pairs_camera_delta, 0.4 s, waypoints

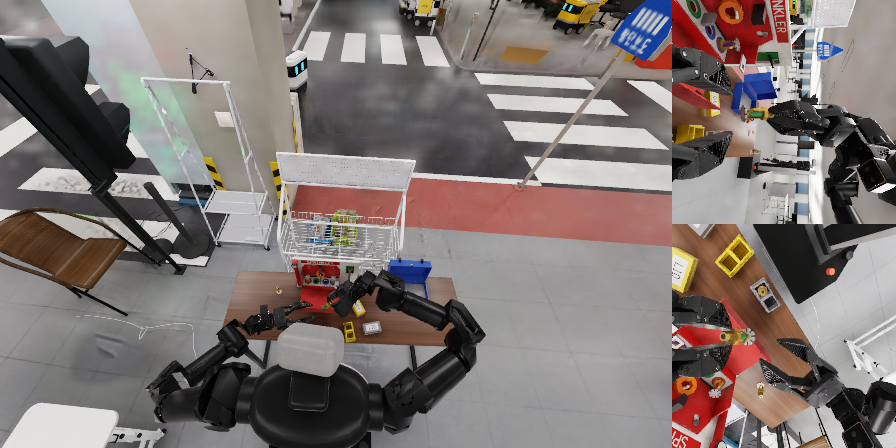R -20 338 1095, -51 50 70, -70 -71 0, 15. L -104 380 1117, 97 -17 18, 25 75 -62, 47. Camera 1357, 1 -62 -79

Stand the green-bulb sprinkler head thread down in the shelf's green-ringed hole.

R: position x=+0 y=+0 z=+0 rotation rx=-0.1 ry=+0.0 rz=+0.0 grip=-15 | L: position x=+44 y=-10 z=+6 rotation rx=+0.4 ry=+0.1 rz=-0.2 grip=-1
